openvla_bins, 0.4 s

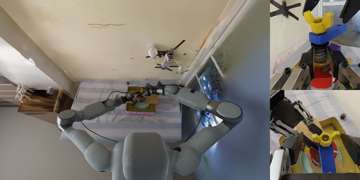R 58 9 1127, -63 2 78, 45 -81 39, 64. L 57 29 1182, 89 -31 33, 42 81 -40, 20. Camera 1293, -1 -43 -90

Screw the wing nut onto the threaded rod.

127 129 128 129 122 113 163 128 128 128 128 128 128 11
